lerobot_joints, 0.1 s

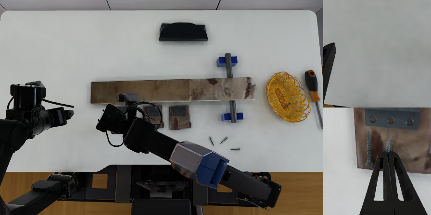R joints 66 140 -124 53 -3 65, 213 127 32, 21 28 -94, 4 -96 -28, 4. L joints -5 84 -66 57 5 -16, 221 328 121, 25 5 -97, 21 -98 0, 94. Camera 151 2 840, 14 1 -99, 3 -100 0
{"right_j1.pos": 66.0, "right_j2.pos": 140.0, "right_j3.pos": -123.9, "right_j4.pos": 52.9, "right_j5.pos": -2.8, "right_j6.pos": 64.9, "right_grip.pos": 4, "left_j1.pos": -4.7, "left_j2.pos": 83.9, "left_j3.pos": -66.1, "left_j4.pos": 56.9, "left_j5.pos": 4.8, "left_j6.pos": -16.1, "left_grip.pos": 97}

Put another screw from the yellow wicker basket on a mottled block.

{"right_j1.pos": 66.1, "right_j2.pos": 140.1, "right_j3.pos": -121.9, "right_j4.pos": 51.0, "right_j5.pos": -2.8, "right_j6.pos": 65.1, "right_grip.pos": 19, "left_j1.pos": -4.7, "left_j2.pos": 83.9, "left_j3.pos": -66.1, "left_j4.pos": 56.9, "left_j5.pos": 4.8, "left_j6.pos": -16.1, "left_grip.pos": 97}
